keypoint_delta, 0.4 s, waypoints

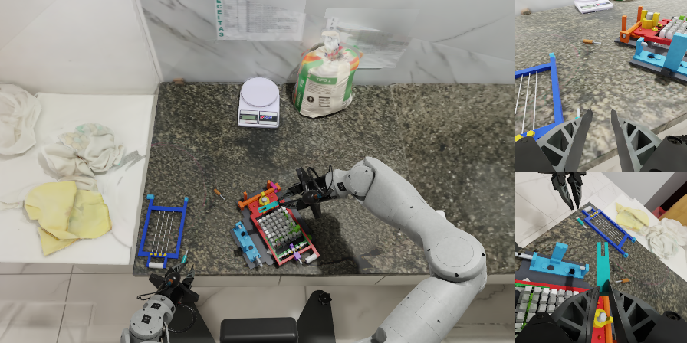R 81 1041 454, -81 58 -3, -39 -49 78, 13. L -188 1173 305, 27 55 79, 92 8 -38, 25. Camera 1236, 2 88 47, 100 -2 0

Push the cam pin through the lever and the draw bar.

R500500500495494509504506491 L468527479484500508489508495
